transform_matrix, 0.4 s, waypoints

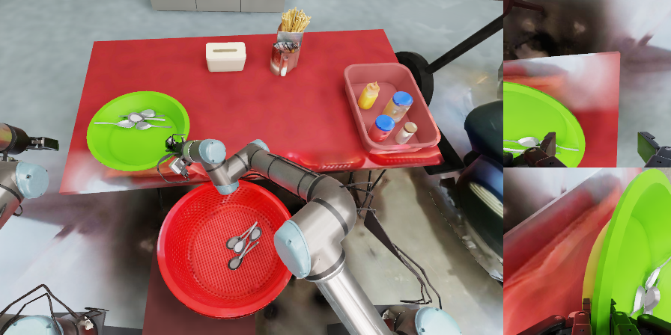R 628 261 76, 43 60 -67, 38 55 74, 18. L 520 599 274, 42 0 -91, 0 100 0, 87. Camera -2 -2 1078, 49 -4 -87, -2 -100 3
right matrix: -0.819 0.384 0.427 0.628 0.574 0.552 0.604 0.261 -0.004 0.740 -0.673 0.076; gripper: 0.018
left matrix: -0.909 -0.002 0.417 0.520 -0.002 1.000 0.001 0.599 -0.417 0.000 -0.909 0.274; gripper: 0.087

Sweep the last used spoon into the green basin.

right matrix: -0.818 0.385 0.427 0.628 0.575 0.553 0.603 0.261 -0.004 0.739 -0.673 0.065; gripper: 0.000
left matrix: -0.909 -0.002 0.417 0.520 -0.002 1.000 0.000 0.599 -0.417 -0.001 -0.909 0.274
